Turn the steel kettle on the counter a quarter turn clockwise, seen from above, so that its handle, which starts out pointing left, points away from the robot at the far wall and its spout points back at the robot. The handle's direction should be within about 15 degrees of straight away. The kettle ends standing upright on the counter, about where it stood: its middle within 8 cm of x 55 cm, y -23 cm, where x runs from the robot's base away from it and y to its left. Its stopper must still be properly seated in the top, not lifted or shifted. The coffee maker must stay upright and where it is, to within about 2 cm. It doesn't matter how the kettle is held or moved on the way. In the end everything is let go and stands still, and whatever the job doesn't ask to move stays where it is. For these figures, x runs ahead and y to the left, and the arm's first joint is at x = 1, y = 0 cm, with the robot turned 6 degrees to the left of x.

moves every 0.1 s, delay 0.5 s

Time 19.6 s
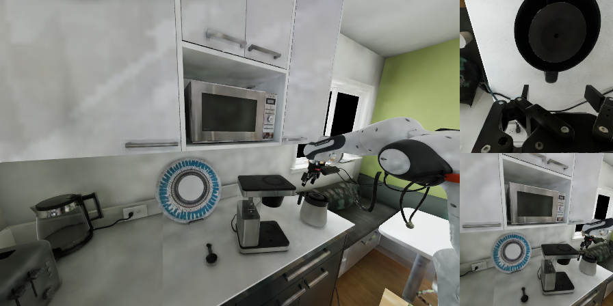C511 R632597463491598520410500457087e629513331

hold
hold
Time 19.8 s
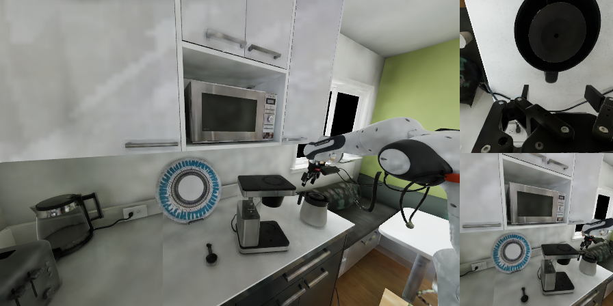C511 R632597463491598520410500457087e629513331

hold
hold
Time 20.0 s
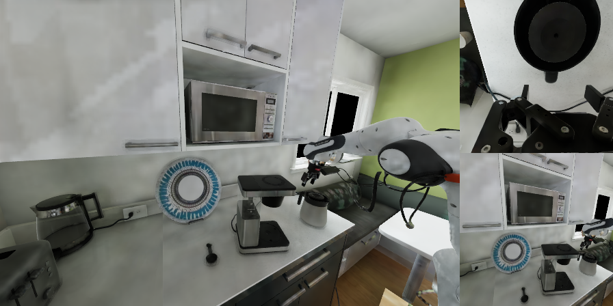C511 R632597463491598520410500457087e629513331

done
